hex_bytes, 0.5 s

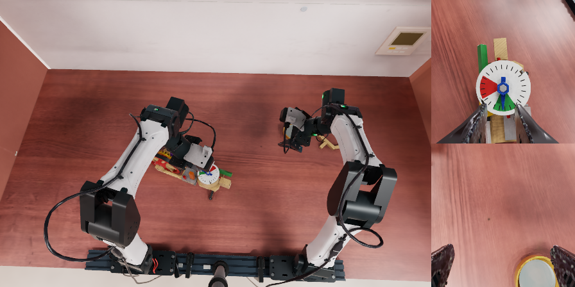R 233 816 375, -59 78 21, 28 -5 96, 90. L -51 763 239, 49 83 -24, -47 2 -88, 25. Camera 934, -1 93 38, 100 1 0

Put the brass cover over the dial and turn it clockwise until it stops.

5939D77B087E6E87C104E7FF8097EE80F7EC80CBCB
